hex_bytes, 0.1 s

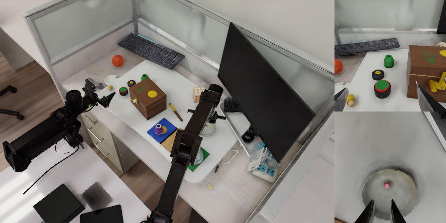R 183 1007 712, 6 97 25, 96 1 -27, 21. L -287 936 849, 67 7 74, 74 -3 -67, 87. Camera 1063, 0 79 61, 100 0 0

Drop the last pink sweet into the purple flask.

8017FB7F88038067F5BD4800800800800800800000
